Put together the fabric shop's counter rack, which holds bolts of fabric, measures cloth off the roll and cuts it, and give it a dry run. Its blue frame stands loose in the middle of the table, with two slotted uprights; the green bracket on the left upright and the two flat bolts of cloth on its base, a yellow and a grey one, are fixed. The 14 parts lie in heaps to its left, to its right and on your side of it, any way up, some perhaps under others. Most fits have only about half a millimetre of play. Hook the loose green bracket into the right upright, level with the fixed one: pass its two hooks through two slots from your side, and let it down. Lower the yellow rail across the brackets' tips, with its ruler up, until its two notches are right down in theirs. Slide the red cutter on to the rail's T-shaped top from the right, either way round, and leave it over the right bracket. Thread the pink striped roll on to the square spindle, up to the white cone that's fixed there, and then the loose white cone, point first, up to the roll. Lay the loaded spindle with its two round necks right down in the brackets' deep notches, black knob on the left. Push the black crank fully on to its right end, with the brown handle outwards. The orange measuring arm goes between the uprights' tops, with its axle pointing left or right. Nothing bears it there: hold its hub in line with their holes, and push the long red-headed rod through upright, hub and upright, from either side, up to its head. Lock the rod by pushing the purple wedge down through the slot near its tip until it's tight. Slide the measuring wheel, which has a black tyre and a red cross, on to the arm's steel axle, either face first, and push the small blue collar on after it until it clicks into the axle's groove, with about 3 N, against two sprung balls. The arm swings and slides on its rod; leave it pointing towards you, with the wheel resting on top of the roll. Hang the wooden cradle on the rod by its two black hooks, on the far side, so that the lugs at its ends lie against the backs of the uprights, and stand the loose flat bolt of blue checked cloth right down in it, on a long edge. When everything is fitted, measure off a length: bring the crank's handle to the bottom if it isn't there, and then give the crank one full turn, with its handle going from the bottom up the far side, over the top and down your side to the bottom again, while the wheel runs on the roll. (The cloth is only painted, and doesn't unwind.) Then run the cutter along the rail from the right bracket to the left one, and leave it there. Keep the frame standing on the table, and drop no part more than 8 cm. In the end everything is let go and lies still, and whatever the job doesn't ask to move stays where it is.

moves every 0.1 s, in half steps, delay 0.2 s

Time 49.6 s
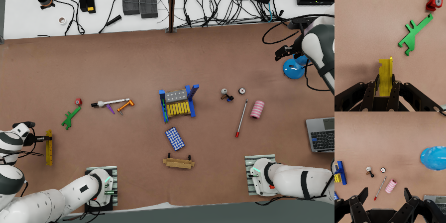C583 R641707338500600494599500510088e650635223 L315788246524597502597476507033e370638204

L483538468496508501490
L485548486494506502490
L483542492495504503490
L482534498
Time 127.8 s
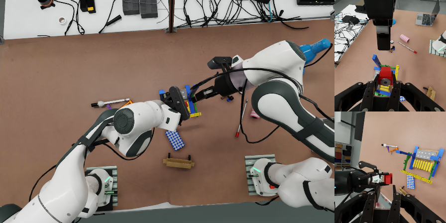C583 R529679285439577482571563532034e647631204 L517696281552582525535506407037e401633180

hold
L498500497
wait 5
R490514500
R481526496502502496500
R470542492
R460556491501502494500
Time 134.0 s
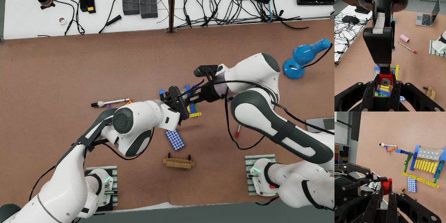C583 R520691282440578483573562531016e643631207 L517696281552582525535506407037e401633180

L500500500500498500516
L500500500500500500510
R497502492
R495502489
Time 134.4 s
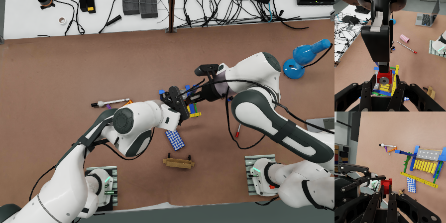C583 R520691283440579483573562530016e643631207 L517696281552582525536506407052e401633180

R493502490
R494500492
R495500493
R497500495
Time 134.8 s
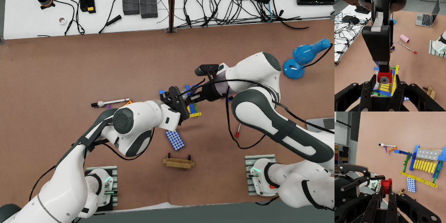C583 R521691283441579483573562530016e643631207 L517696281552582525536506407052e401633180

hold
R507512500505492497490 L492486496
R517526500509482496490 L483474492
R537556501517466489490 L467452484
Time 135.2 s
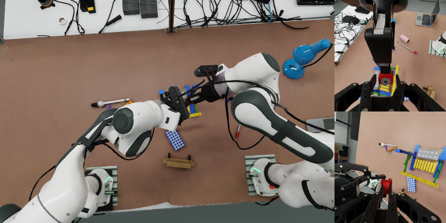C583 R520692282441579482573561531016e643631207 L517696281552582525536506407052e401633180

R554578502521454485490 L455434477
R577608506529440478490 L440464466495494511500
R589630509534428475490 L429504457491488523500
R596644512538420471490 L436572452492480537500
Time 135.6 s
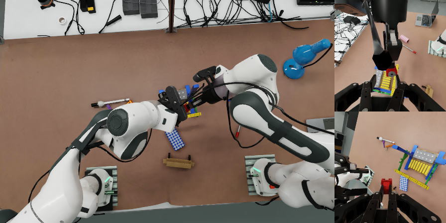C583 R524697281447582481570556545016e643631207 L514691280552582525536506407052e399633177

R597650514538416471490 L442624455497474548500
R597652514538414471490 L465662456507470549500
R595652515540414470490 L484674455516472548500
R591646516540416473490 L506674459525476541500
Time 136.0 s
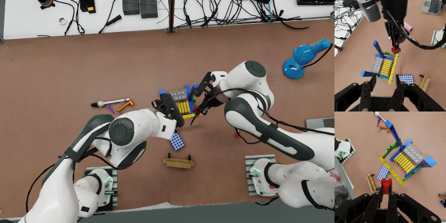C583 R541719281470594481547531583016e642632208 L505697272534591525543508410052e399633170

R584642510538418474490 L528668466533480533500
R569620509533430477490 L548658472536488524500
R559600508529440482490 L562650474535494515500
R523570506521458488490 L569628477529500507500
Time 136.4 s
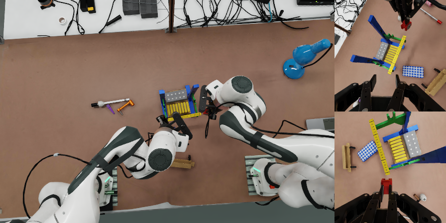C583 R557741282491599492509508599016e642632208 L504722264508591540551531420052e405634170

R492546503514470493490 L573608479523504499500
R467522501509482496490 L580600479518506495500
R451510502504490499490 L583598477517506493500
R457508508 L598608469515508490500
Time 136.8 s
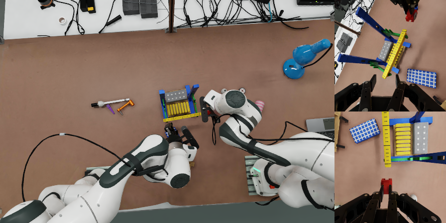C583 R562752281499600502487498599016e641632208 L509740261498581559550552430052e412635183

R466506514 L609626461514512488500
R475506520 L601626460512512489500
R479508519 L589616461512512492500
R479508519 L575588468510512493500
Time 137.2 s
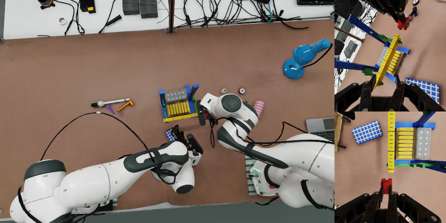C583 R559752279499600503483497599016e640632208 L517750260502573569551559437052e415639206

R479506519 L566564476508512494500
R482506517 L549540483505510494500
R487506513 L536524485504508495500
R493504507 L527516486502506496500
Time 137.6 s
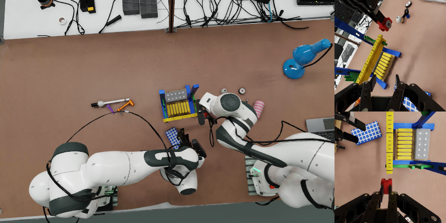C583 R558752280499600503483497599016e640632209 L526764256506568573550561439052e425648219

L523514484501506497500
L522516483502508499500
R505496497 L521518481502508499500
R505496497 L518518483500506500500
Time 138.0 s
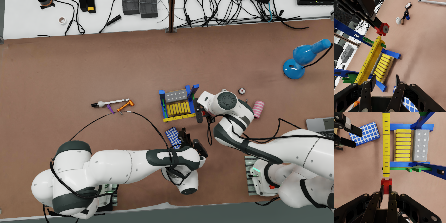C583 R556754282499600503483497599016e637633211 L528765257507567574551561439052e427650220

R505496497 L513516487
R505496497 L507512495
R505496497 L504504502
R505496497 L501500504
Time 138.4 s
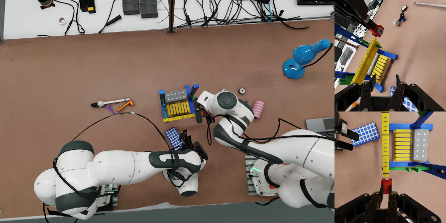C583 R556754282499600503484497599016e637633211 L530767254509567574549561438052e429651220

R505496497 L499496503
R505496497 L498496501
R505496497 L497496499
R505498497 L497496499
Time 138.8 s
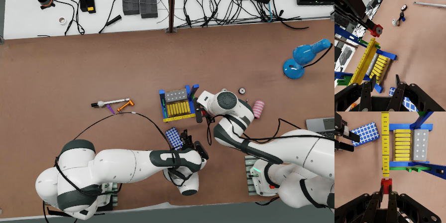C583 R556754282499600503484497599016e637633211 L530768254509567573549561438052e429652221

R507500495 L497496499
R505502497 L497496499
R503502498 L497496499
L497496499
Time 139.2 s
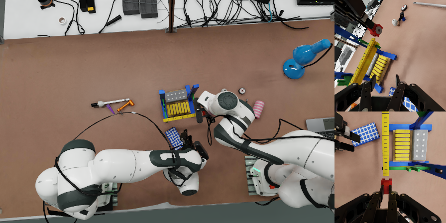C583 R556753282499600503484497599016e638633211 L530768254509567573549561438052e429652221

L497498499
L497498499
R496500501 L497498499
R493500500501498502490 L497498499
R490500500 L497498499
R486500497 L497498499
R484500499 L497498499
R483500500
R484502499
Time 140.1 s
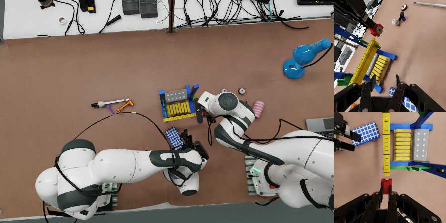C583 R556753282499600503484497599016e638633210 L530768254509567573549561438052e429652221

R484504499
R484502499
R486500497
R486498500
R486498505
R486500505
R485502506
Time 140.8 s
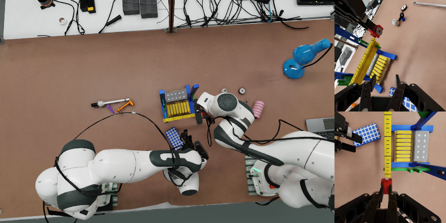C583 R555753281499600503483496599016e638633210 L530767254509567573549561438052e429652221

R485502503
R485504503
R484502501
R484500501
R484500501
R483498504
R482500505
R481500504
R478500503
R478500503
R478500503
R479502505
R480502506
R480502506
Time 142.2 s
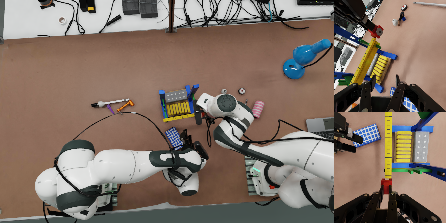C583 R555753280499600504483496599016e638633210 L530767254509567574549561438052e429651220

R480502506
R483504507
R486506505
R488506503
R488504503
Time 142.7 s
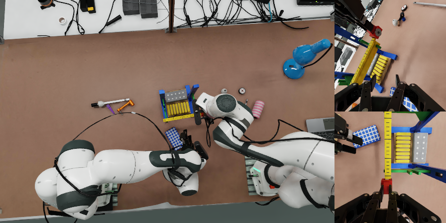C583 R554752281499600504483496598016e637633210 L530767254509567574549561438052e429651220

R491502501
hold
hold
R504500499
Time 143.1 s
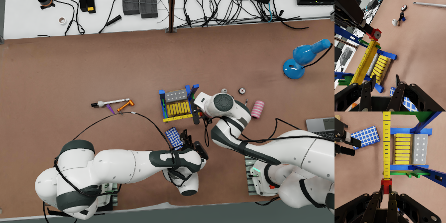C583 R552753281499600504483496598016e636633212 L530767254509567574549561438052e429651220

R504500499
R504500499
R504500499
R504500499
R504500499
R504500499
R504500499
R499500498
R492500498
R483500497
R473500496497500499490
R465500495
R459500494
R457500493
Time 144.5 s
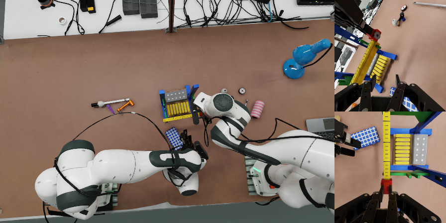C583 R551753281499600504483496599016e636633212 L530767254509567573549561438052e429651220

R461500496496500498490
R466500497
R471500496
R476500497
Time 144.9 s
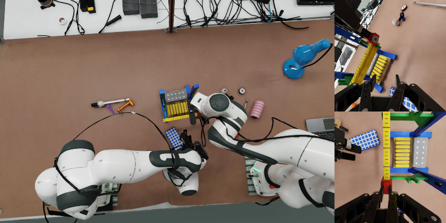C583 R548753280499600503483497599016e634634213 L530767254509567573549561438052e429651220

R479500497
R482500498
R483500497
R484500499
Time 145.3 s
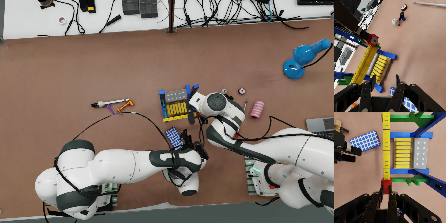C583 R546753280500600502484498599016e633634214 L530767254509567573549561438052e429651220

R490500500
R496500501
hold
hold
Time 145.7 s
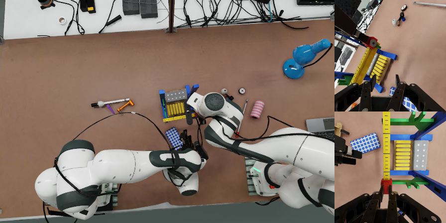C583 R544753280500600502483498599016e632635215 L530767254509567573549561438052e429651220

hold
hold
R503500501500500500514 L500500500501500497490
R503500501500500500513 L500500500501500497490
R503500501500500500513 L500500500500500500490
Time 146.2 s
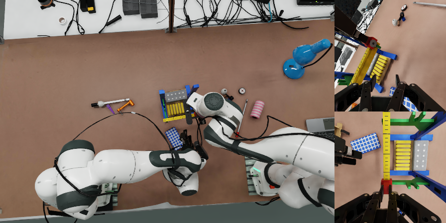C583 R544753280500600502483498599016e632635215 L530767254509567573549561438052e429651220

R503500501500500500506
R504502499
R504502499
R504502499
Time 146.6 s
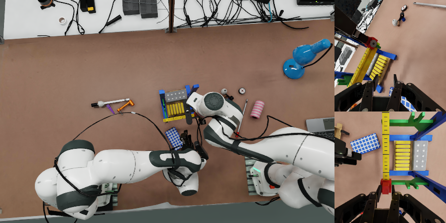C583 R544753280500600502483498599029e632635215 L530767254509567573550561438041e429651220

R504502499
R504502499
R503502498
R503502498
R503484498 L481490504498500508500
R502466496 L462482504495498518500
R503434498 L426470512489496530500
R504400495 L399456516486494539500
R535406495 L364444518477494547500
R567424495 L339436516470494552500
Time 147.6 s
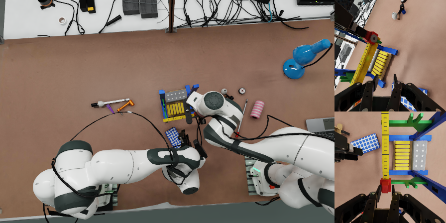C583 R544752280500600502484498599029e632635215 L526767255504571571546561436041e428650220

R583454494 L323434510463496552500
R588478491 L315432506459498550500
R565490485 L323438500459498543500
R541492482497496502500 L335442497460500534500
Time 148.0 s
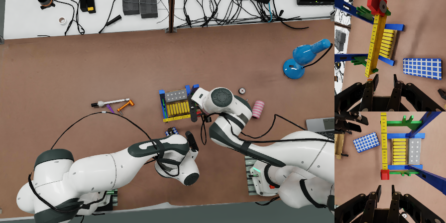C583 R550741283501600503485497599029e637633210 L503760256479582553533557425041e417642211

R520492479498494504500 L340444493459502525500
R509490482498494504500 L338444494457502522500
R506490484498494504500 L331442497453502513500
R506490484498494504500 L326442493445500504500
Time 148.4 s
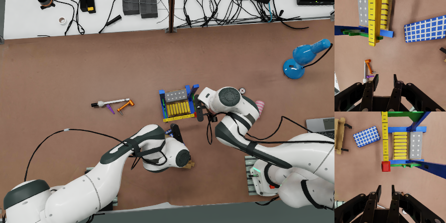C583 R556741282502600503486498599029e640632208 L478754254462589526526537411041e411635190

R505490487498496504500 L326454491437500490500
R506492491 L328468489431498477500
R505494494 L333490503434498460500
R504498499 L337508517439498447500
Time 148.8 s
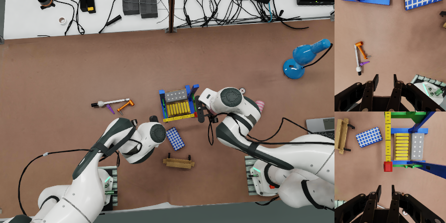C583 R556740281500600502484498599029e641632206 L451746254460592499527510404041e408634173

L349528541453498438500
R498504504 L355540558465498434500
R497504502 L372554578482498435500
R495504503 L385568594492498435500
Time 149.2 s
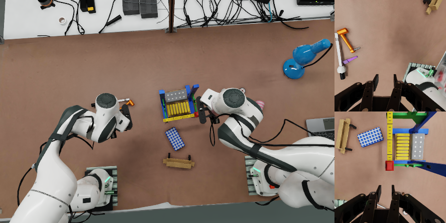C583 R557739280500600502483498599029e643631205 L424746259485595472526476407041e402633174

R494504502 L393578605502496443500
R494504502 L394582611507496447500
R494504502 L394582618514496454500
R495504503 L393582624519498458500
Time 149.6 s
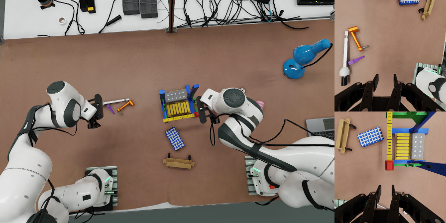C583 R557739280500600502483498599029e643631205 L404754271516594471519468407041e396633185

R495504503 L389582625524498464500
R496502505 L388584623527498469500
R495502503 L400580609525498476500
R495500503 L411576597524498481500
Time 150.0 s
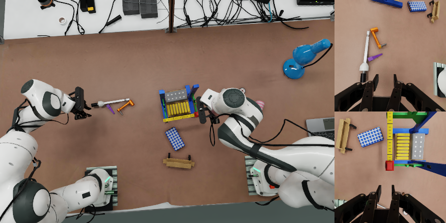C583 R557739280500600502483499599029e642631205 L387765287537592484516477404041e388635202

R495498503 L442572574515498487500
R495498503 L465568558510500490500
R497498502 L493562539505502494500
L511556526502504496500
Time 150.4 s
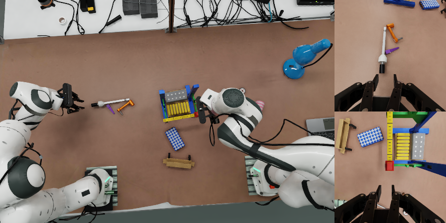C583 R557740280500600501483499599029e642631205 L373774299545589497518488402041e381639214

L514542517
L513528513
L511518512
L509514513
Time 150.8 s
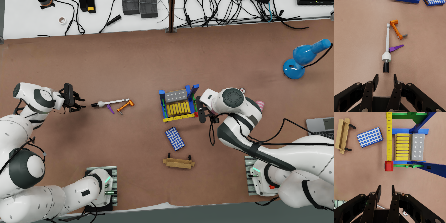C583 R557739280500600502483498599029e642631206 L372780301546589499518489402041e379642219

L508514512
L510514510
L508516509
L507514507
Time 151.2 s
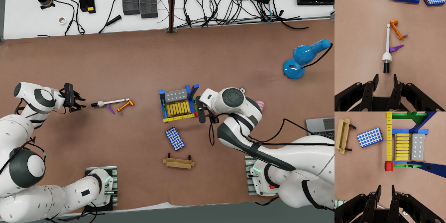C583 R557740280500600501483498599029e642631206 L373780302546589499517490402041e379642220

L503510505
L499504503
hold
L499494498
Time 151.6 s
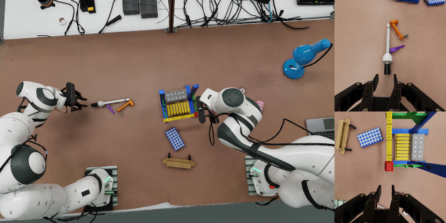C583 R557740280500600501483498599029e642631206 L374783303547588498516489402041e378644222

L499494496
L499494496
L499494496
L499494496
L499494496
L499494496
L499494496
L507510493506500501500
L514524488512500504500
L521546485516500506500
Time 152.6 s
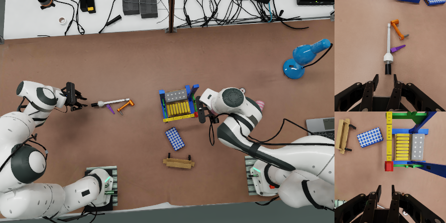C583 R557740280500600501483498599029e642631206 L374783304547588498516489402041e378644223

L530562480517500508500
L534564482512500507500
L531564486506502505500
L524556496
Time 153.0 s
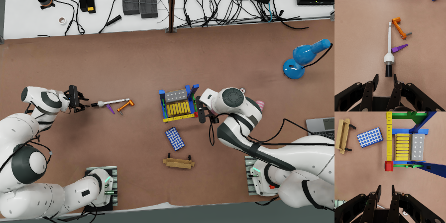C583 R557740280500600501483498599029e642631206 L375787304546589504516496401041e378644223

L518552502
L513546505
L512540507
L509532506
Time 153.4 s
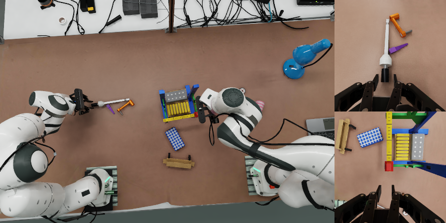C583 R557740280500600501483498599029e642631206 L380794301545589507516499401041e379645225

L506524508
L504518509
L504516509
L504516509
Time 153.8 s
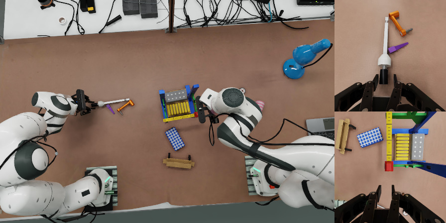C583 R557740280500600501483499599029e642631206 L381796301544589506516499401041e378646226

L504516509
L503516508
L503514508
L501510504
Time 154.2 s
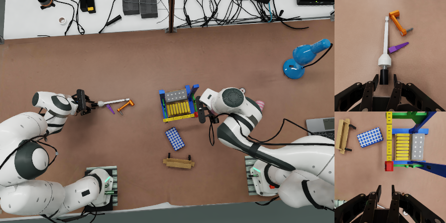C583 R557740280500600501483499599029e642631206 L381797301544590507516499401041e378646227

L499504503
hold
L500496500
L499494498
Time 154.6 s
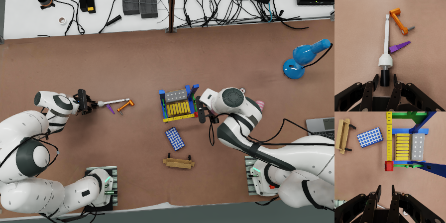C583 R557740280500600501483499599029e642631206 L381799302544590506516499401041e378648229

L499496498
L501496497
L501496497
L501496497
L501496497
L501496497
R500498500500500500540 L501496497500500500460
R500498500500500500540 L501496497500500500460
R500498500500500500540 L501496497500500500460
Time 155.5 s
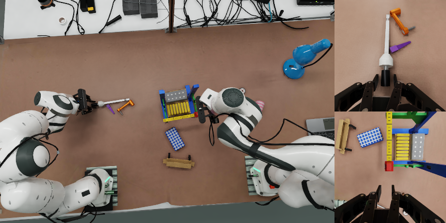C583 R557740280500600501483499599030e642631206 L381799302544590506516499401040e378648229

R500498500500500500534 L501496497500500500477
R500498500500500500522 L501496497500500500477
R500498500500500500511 L501496497500500500477
L501496497
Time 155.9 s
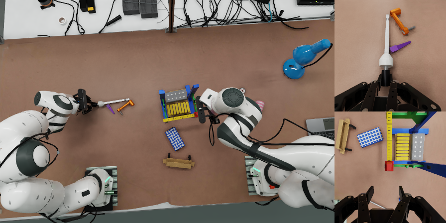C583 R557740280500600501483499599066e642631206 L381799302544590506516499401023e378648229

L501496497
L501496497
L499498496
L499498496
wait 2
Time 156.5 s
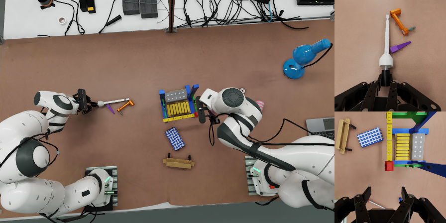C583 R557740280500600501483499599077e642631206 L381798303544590507516500401023e378647228

R516504506500510500500 L499484498
R532512507497520499500 L499468498
R562522516496536498500 L497438499
R588534519493548497500 L495412496
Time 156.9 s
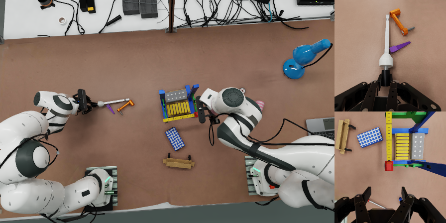C583 R557740280500600501486499599077e642631206 L381798302544590507516500401023e378647227

R621546524491568497500 L468384493
R645552524487582499500 L442364486
R661556526487590499500 L430368483
R665556525487594499500 L428382484495498503490
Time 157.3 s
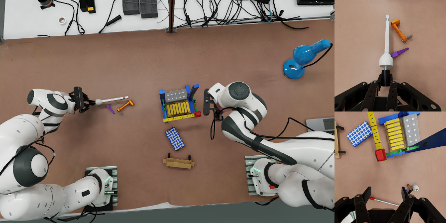C583 R569744285503600497512503599077e643631206 L381786304545589508515501401023e380642220

R662558525490596500500 L439410489495498503490
R657558524490598500500 L451434495493500505490
R653560526492598498500 L466466499493500505490
R653560526492598498500 L476486504493500505490
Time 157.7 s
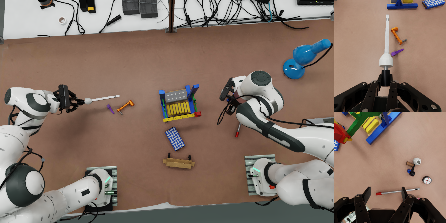C583 R590752290503599489552508585077e646631207 L373769302545589509516502401023e382637209

R650562528492598498500 L482500505493500505490
R650564531491598497500 L483504504493500505490
R647570535489598498500 L483504504493500505490
R648574539488598496500 L483504504493500505490
